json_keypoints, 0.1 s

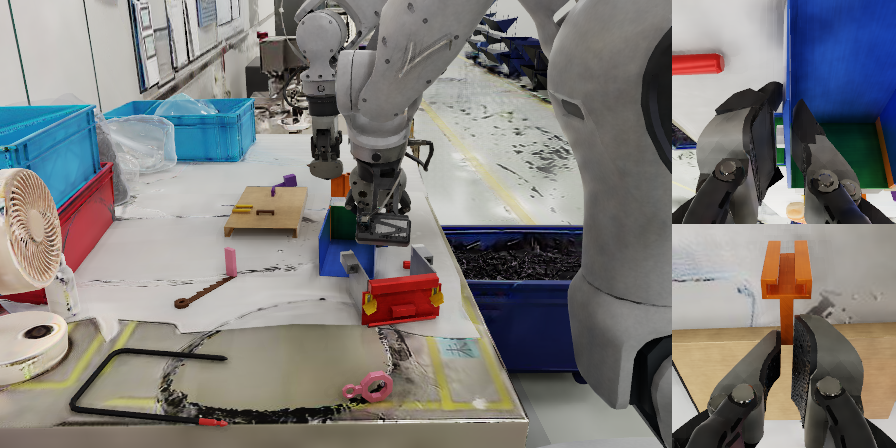R 442 -229 82, -5 1 -100, 13 99 0, 6. L 373 -9 55, -4 -28 -96, 99 -14 0, 3. Camera 447 791 400, -2 -93 -38, -100 2 0
{"right": {"points": [447.5, -230.1, 201.7, 440.4, -241.8, 81.8, 443.7, -216.4, 81.9]}, "left": {"points": [377.1, 24.1, 170.1, 384.0, -11.0, 54.9, 361.0, -7.8, 54.9]}}

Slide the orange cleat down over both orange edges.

{"right": {"points": [460.9, -202.3, 208.5, 453.9, -213.0, 88.8, 456.6, -193.2, 88.5]}, "left": {"points": [377.0, 24.2, 170.1, 382.5, -10.7, 55.0, 362.7, -8.0, 54.9]}}
